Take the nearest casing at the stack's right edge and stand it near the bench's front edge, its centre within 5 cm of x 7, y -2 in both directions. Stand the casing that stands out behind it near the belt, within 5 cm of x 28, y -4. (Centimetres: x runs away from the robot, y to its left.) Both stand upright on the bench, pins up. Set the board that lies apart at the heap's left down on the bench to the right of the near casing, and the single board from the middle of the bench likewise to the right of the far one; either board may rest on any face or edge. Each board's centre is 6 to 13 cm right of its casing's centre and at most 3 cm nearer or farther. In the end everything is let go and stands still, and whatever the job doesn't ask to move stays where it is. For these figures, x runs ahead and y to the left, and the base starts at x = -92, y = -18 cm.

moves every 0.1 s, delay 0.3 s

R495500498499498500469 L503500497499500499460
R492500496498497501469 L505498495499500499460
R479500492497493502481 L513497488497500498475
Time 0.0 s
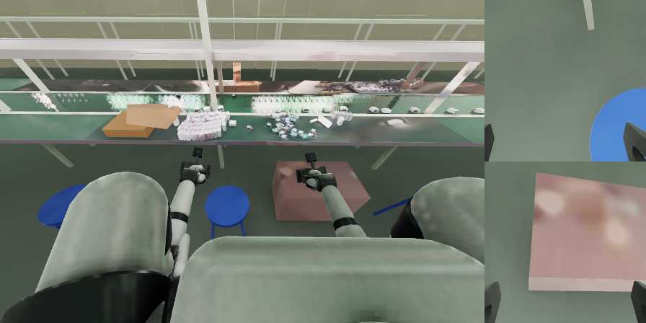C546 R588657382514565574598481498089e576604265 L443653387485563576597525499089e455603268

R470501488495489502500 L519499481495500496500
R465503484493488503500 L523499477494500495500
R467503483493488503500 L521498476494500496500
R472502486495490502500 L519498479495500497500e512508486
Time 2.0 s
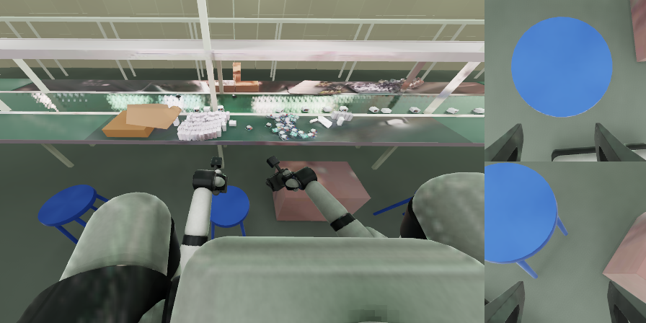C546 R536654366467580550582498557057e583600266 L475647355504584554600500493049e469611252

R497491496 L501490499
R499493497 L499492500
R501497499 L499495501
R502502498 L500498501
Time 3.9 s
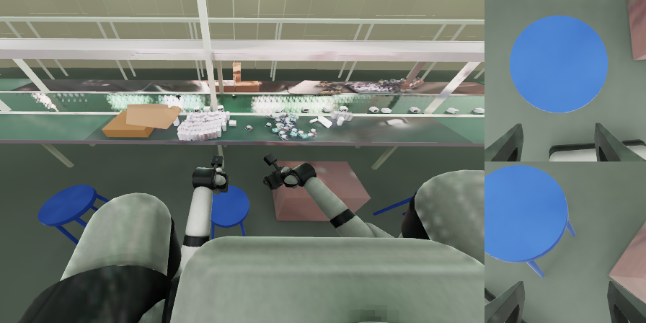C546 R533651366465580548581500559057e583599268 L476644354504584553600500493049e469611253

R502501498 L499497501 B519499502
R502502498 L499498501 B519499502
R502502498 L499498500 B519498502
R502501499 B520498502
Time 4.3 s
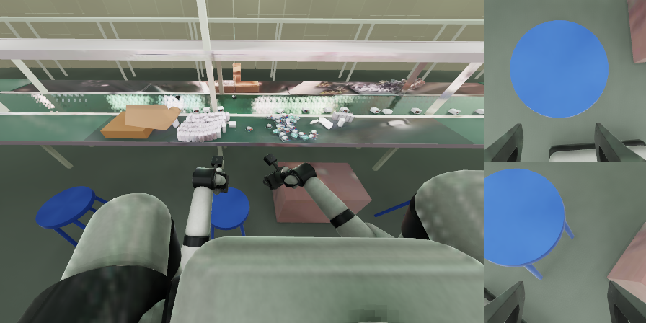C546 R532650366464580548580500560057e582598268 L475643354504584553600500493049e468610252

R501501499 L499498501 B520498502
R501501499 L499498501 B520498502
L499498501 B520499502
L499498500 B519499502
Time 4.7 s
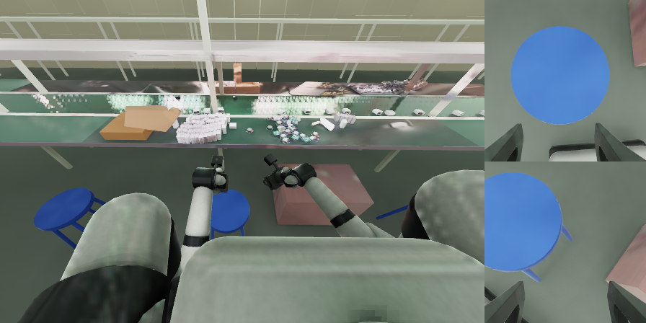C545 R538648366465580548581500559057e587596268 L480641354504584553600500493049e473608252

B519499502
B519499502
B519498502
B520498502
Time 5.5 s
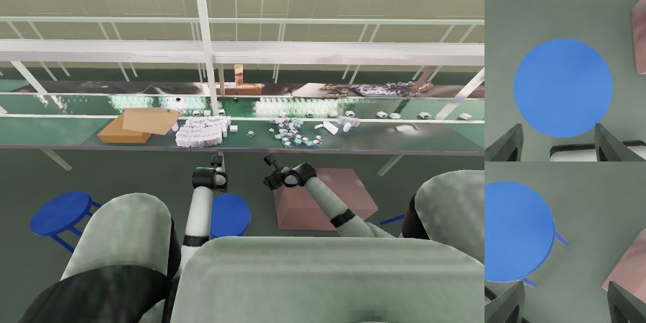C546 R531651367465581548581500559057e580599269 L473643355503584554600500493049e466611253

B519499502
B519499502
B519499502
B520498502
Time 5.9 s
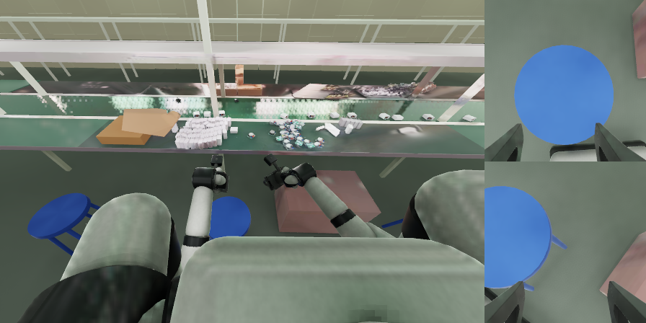C546 R533655364465581548581500559057e582602266 L475647352504584554600500493049e468615251

B520498502
B520498503
B520498502
B519499502
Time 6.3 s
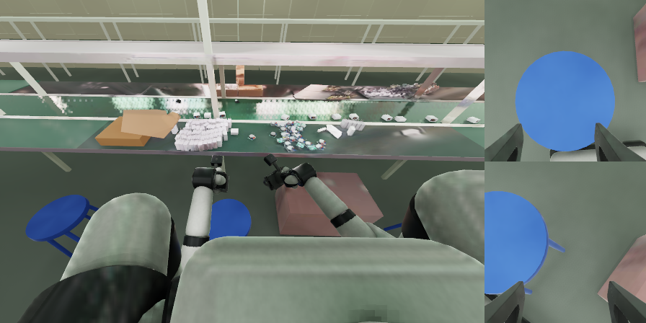C545 R532651369464581547580500560057e582599271 L474643356503584554600500494049e469611255

B519499502
B519499502
B520499502
B520499502
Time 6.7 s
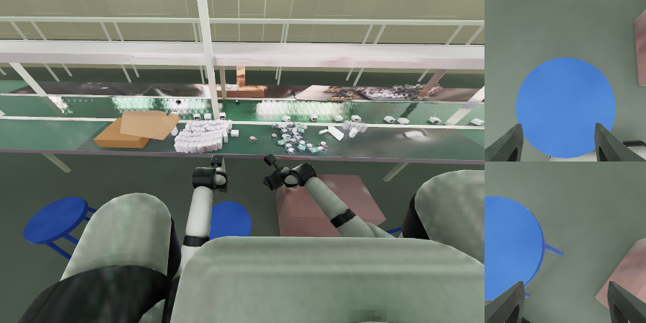C546 R533653367464581547580500560057e583601269 L476645354503584554600500494049e470613253

B520499502
B520499502
B519499503
B519498503
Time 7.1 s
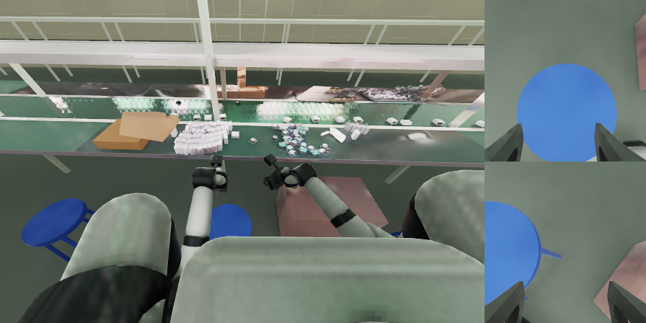C545 R533652368464581547580500560057e584599271 L476644356503584554600500494049e470611254

B519498502
B519498502
B520499502
B520499502
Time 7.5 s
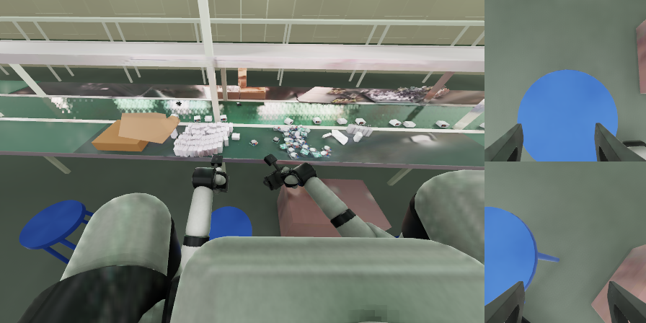C546 R534649362465581548581500559057e583597264 L476642350504584554600500493049e469609249

B520499502
B520499502
B519499502
B519499502
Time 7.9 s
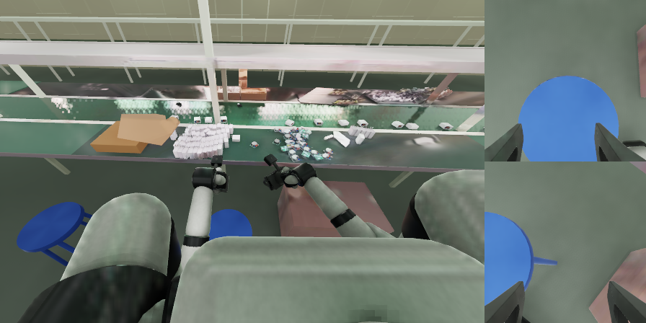C546 R533651364465581548581500559057e582599266 L475644352503584554600500493049e469611250

B519499502
B519499502
B520499502
B520499502
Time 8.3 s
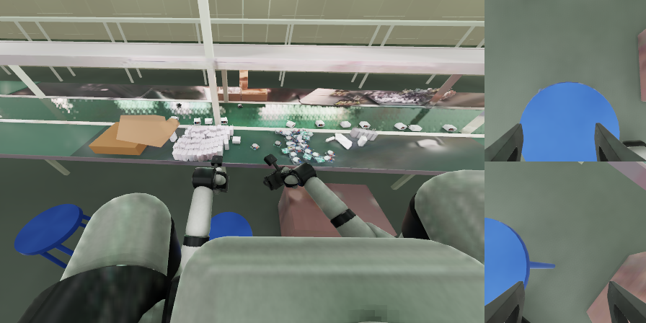C546 R530651365464581547580500560057e581599268 L473643353503584554600500494049e467611251

B520499502
B520499502
B519499502
B519499502
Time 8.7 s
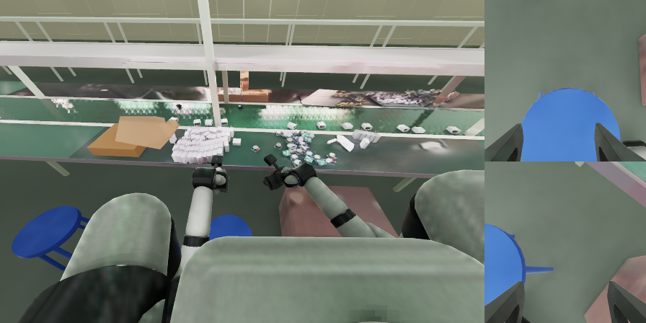C545 R533651370464581547580500560057e584598273 L476643357503584554600500494049e470610256

B519499502
B519499502
B520499502
B520499502
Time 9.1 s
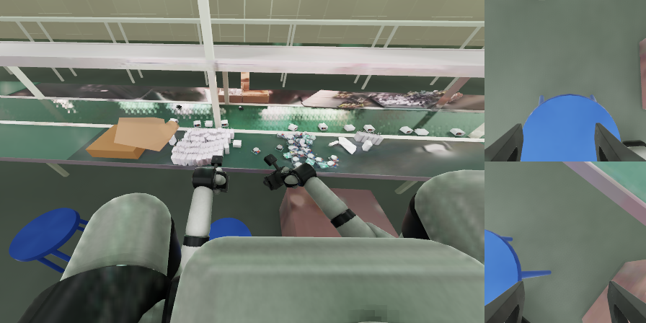C546 R533650367465581548581500559057e581598269 L475642356504584554600500492049e468610255

B520499502
B520500503
B519500502
B519500502
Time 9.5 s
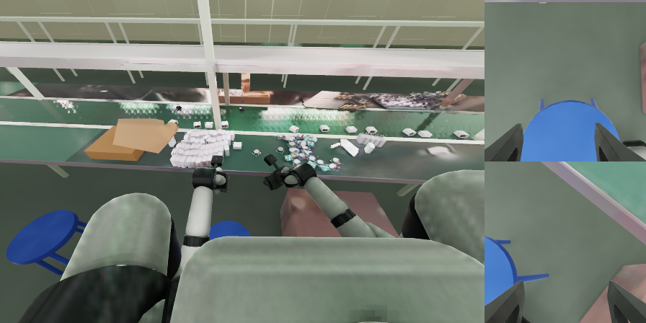C546 R532651366465581548581500559057e581599268 L474644354504584554600500493049e467611253

B519500502
B519500502
B520500503
B520500503
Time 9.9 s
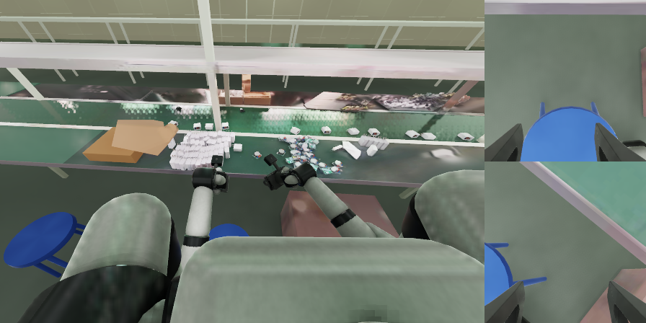C546 R533648365465581547580500560057e583596268 L476640353503584554600500494049e470608252

B520500502
B520500502
B520500502
B519500502
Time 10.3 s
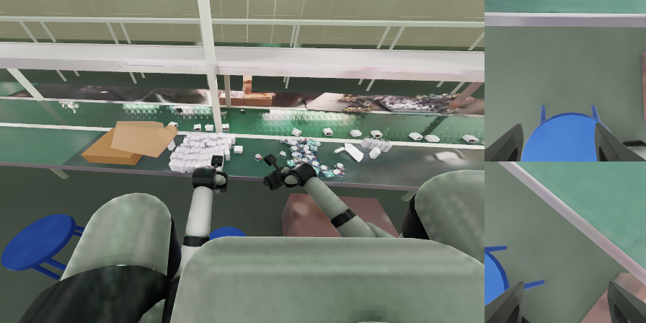C546 R532652367464581547580500560057e582600270 L474644355503584554600500494049e468612254

B519500502
B519500502
B520500502
B520500502
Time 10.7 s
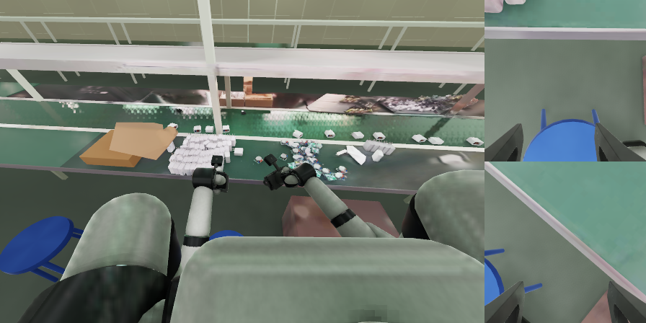C546 R534653366465581548581500559057e583600268 L476645354504584554600500493049e469613253

B520500502
B520500502
B519500502
B519500502
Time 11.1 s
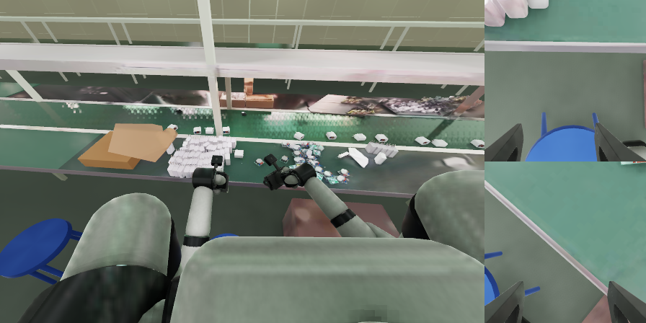C546 R533651367465581547580500559057e583599269 L475644355503584554600500494049e469611254

B519499502
B520499502
B520500502
B520500502
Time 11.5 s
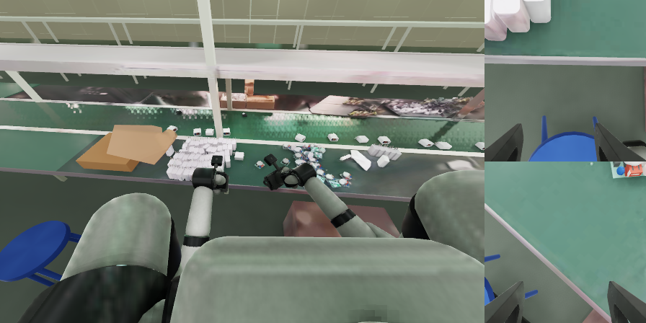C545 R533651367464581547580500560057e583599269 L476643354503584554600500494049e470611253

B520500503
B520500503
B519500502
B519500502
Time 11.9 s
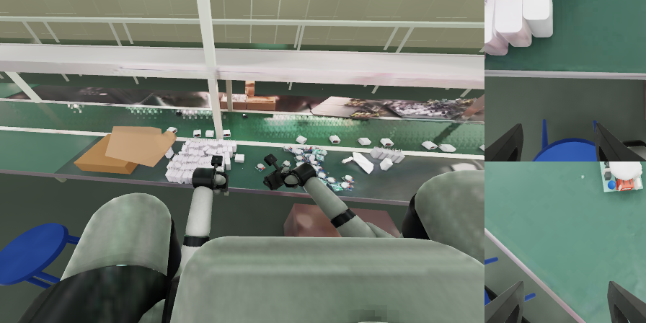C546 R529648367464581547580500560057e579595270 L471640355503584554600500494049e466608253

B519500502
B520500502
B520500502
B520500502
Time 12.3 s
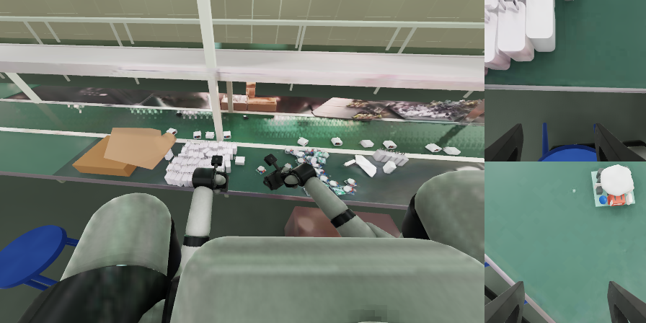C546 R533654366464581547580500560057e583602269 L475647354503584554600500494049e469614252

B520500502
B519500502
B519500502
B519500502
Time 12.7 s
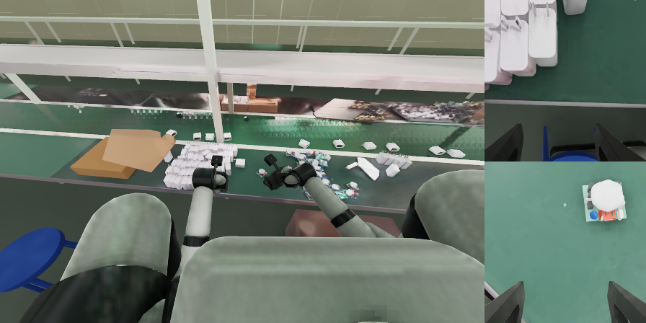C546 R531649371464581547580500560057e582597273 L474642358503584554600500494049e468609257

B520500502
B520500502
B520500502
B520499502
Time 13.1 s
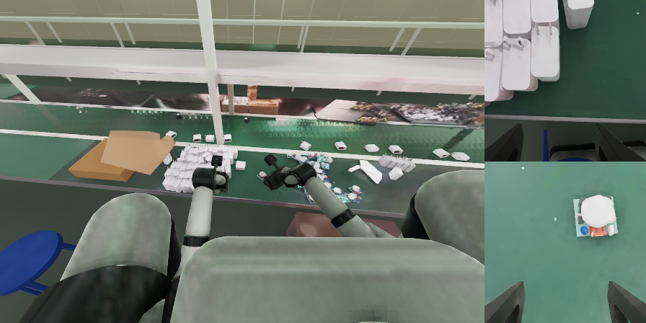C546 R535654372464581547580500560057e586601274 L478646360503584554600500494049e472614258

B519499502
B519500502
B519500502
B520500503
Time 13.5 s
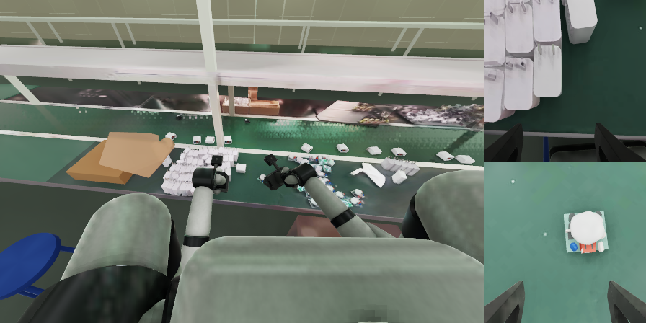C545 R532649370464581547579500561057e583597273 L474642357502584554600500495049e470609255

B520500503
B520500502
B520500502
B520500502
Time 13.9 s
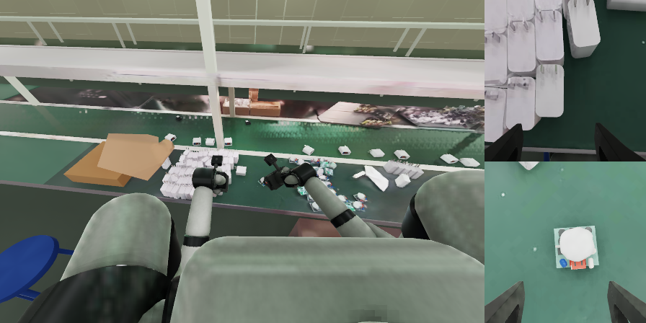C546 R533653364465581548581500559057e582601266 L475645352504584554600500493049e469613251

B515500501
B510500501
hold
hold
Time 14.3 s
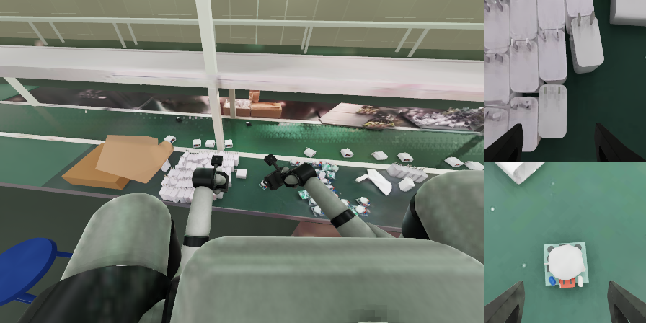C545 R533648368465581548581500558057e582596269 L475640357504584554600500492049e468608255

hold
hold
hold
R496507503503498502500 L499506507497501500484
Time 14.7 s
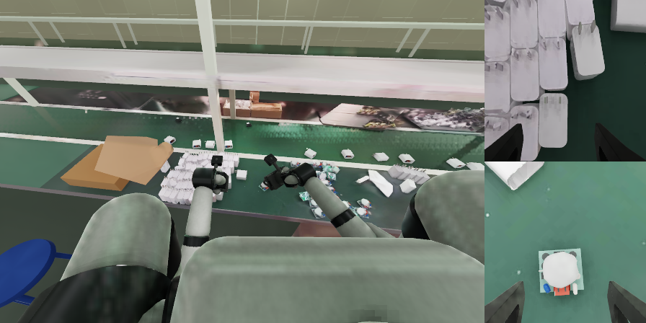C546 R531653367465581548581500559057e580601269 L473646355504584554600500493049e466613255

R491515506505496504500 L498512514494501500484
R490524505505495504500 L498517517493501499491
R490528502505495504500 L497517517495500499500
R492521499503497503500 L498515511
R496516496 L500510506
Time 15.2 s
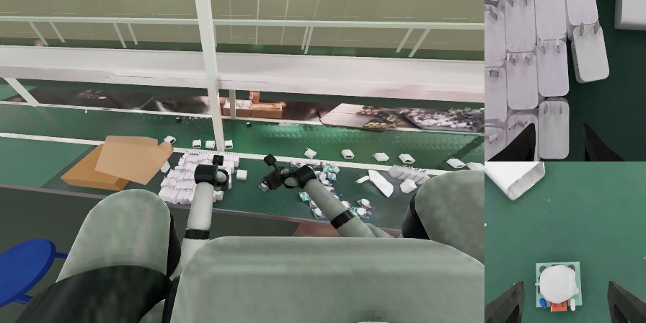C546 R529657370460576551578499562057e580602268 L473650359504588548600500491032e466612259

R496510498 L500507503
R497507499 L499507501
R497506498 L499505501
R497504498 L499504501
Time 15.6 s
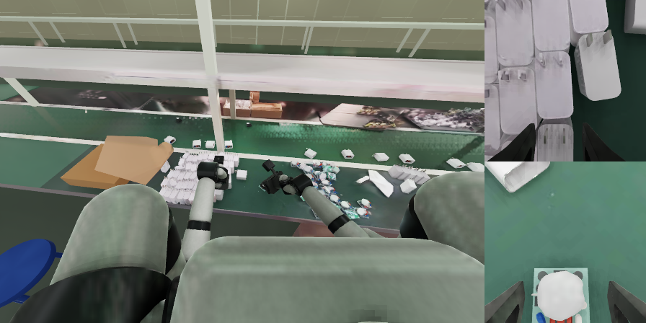C546 R528664370457574552577499564057e578602268 L473655361504589546600500491032e466611263

R497503498500499500460 L499503501500500499468
R497503498500499500460 L499502501500500499468
R497503498499499500460 L499502501500500500482
R497502498500499500473 L499502500500500500487
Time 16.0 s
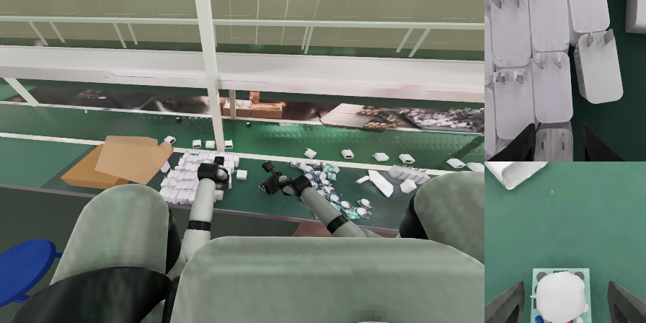C546 R528665370457574552577499564035e578603268 L473656362504589546600500491016e466611263

R497503497499499501474 L499502500500500500487
R498503497499499500474 L499502500500500500487
R498498497 L500498500
R498493497 L500495499
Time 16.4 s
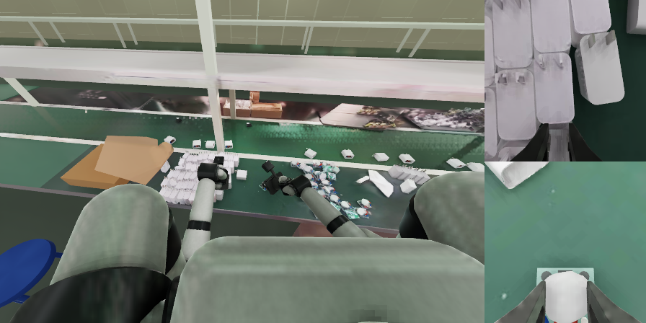C546 R528665370457574552577499564027e578603268 L473656362504589546600500491013e466611263

R498483498 L503488497
R497474499 L505482496
R498476501 L505485497
R500484501 L505490497
R501494500 L502496498
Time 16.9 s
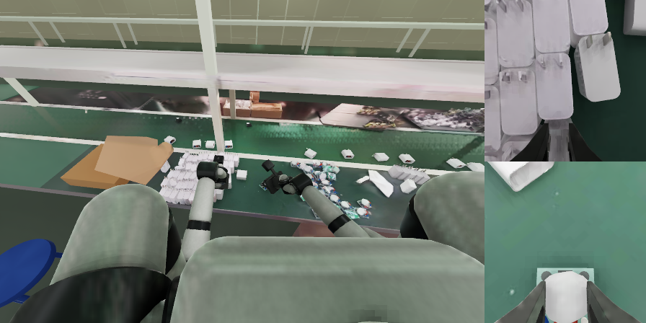C546 R527659369457575551577500564027e579602268 L474652361504589546600500492013e466611263

R500498500 L501498499
hold
hold
hold
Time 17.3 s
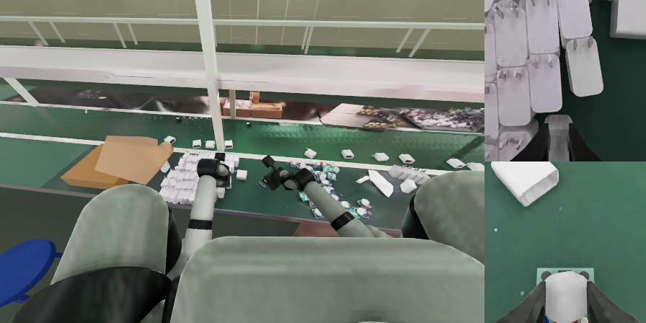C546 R527656369457574551576500565027e580601268 L475649361505588546600499491013e467611263

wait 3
R501499504501503500490 L502500500500501500490
R501499508501505500490 L505500501500502500490
R501501517500510501490 L513501502500505500490
R505503525499515501490 L518501503499507500490
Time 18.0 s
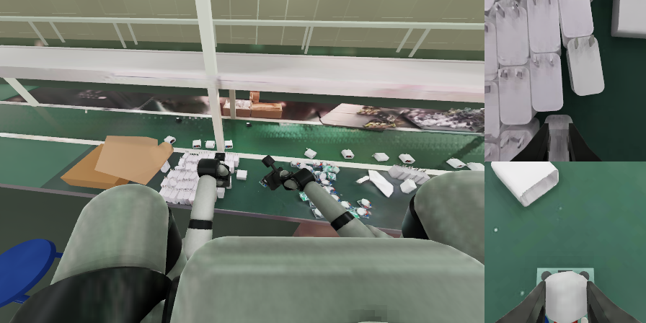C546 R527655370457574552577499564027e579602269 L475649361504589546600500491013e467611263

R505502531500518500490 L525501505500510500490
R501499534501518500490 L529500507500511500490
R502499533501518500490 L530502506500512499490
R502500529500517501490 L524502507500511499490
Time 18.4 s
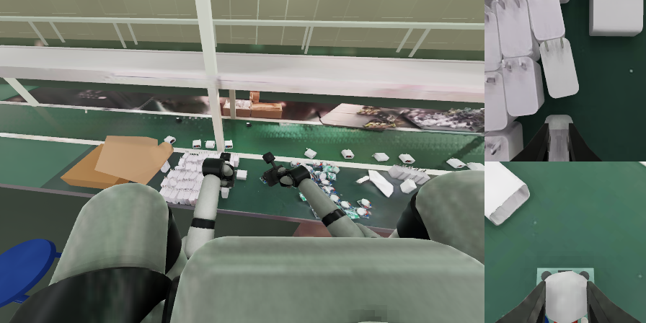C546 R529656378467574558587500549027e571603272 L482649361507589545599500483013e467610265

R501499519500511501490 L514502505500507499490
R499502515501506500490 L510503503500503499490
R502506515501505499490 L510504503
R504508513500504499490 L511505502
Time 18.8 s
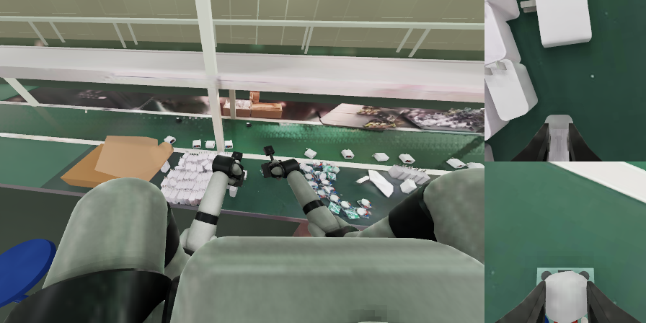C546 R529656388480575563596501529027e559603279 L492650363513589543595500470013e465609268

R501504512501503500490 L509502503
R502502511501503500490 L505502503
R502504508 L504503502
R502504507 L503503502
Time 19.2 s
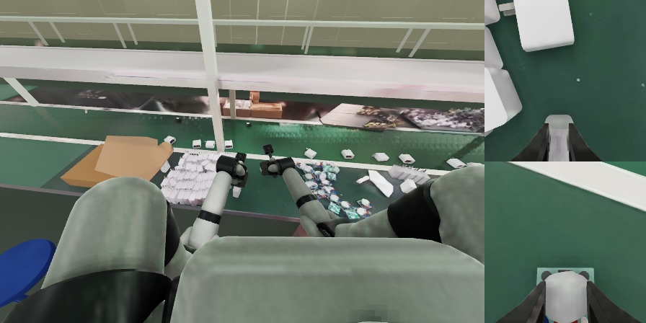C546 R530659393483574565597501525027e555601283 L496651363515589543595499469013e466609269

R502505506 L503502502
R501505506 L503502502
R500504504 L502501502
R499501502 L501501502
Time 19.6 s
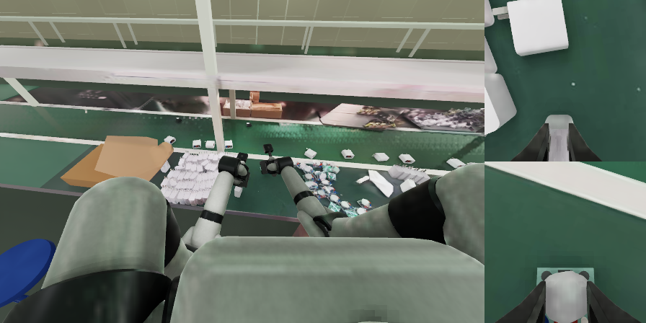C546 R531661396485574565597500523027e554599286 L497652363514589543595499469013e467609269

L500501502
hold
hold
hold
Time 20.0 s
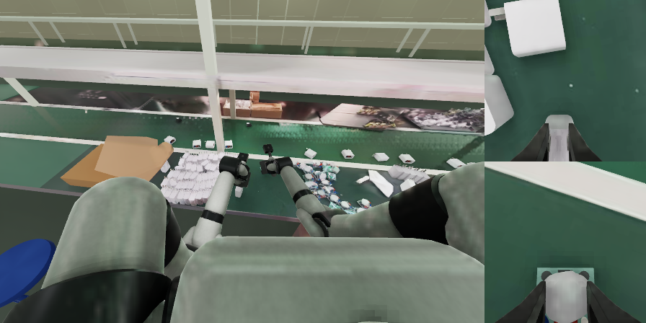C546 R531661397485574565597500522027e553598287 L497652363515589543595499469013e468609270

hold
hold
hold
hold
R500505500 L500503500
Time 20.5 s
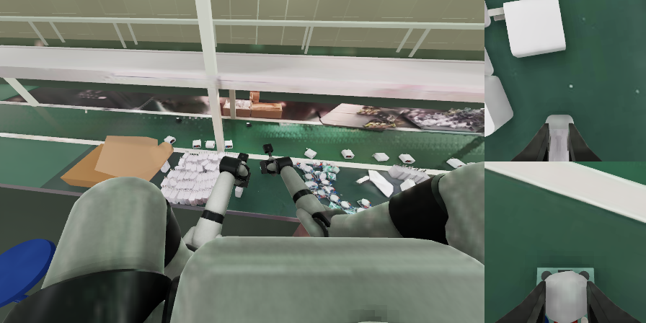C546 R531661397485574565597500523027e553598287 L497653364515589543595499469013e468609270

R500507500 L500506500
R500508499 L500508500
R500506500 L500508499
R500506501 L500508499
R500505501 L500506499
R500503500 L500506498
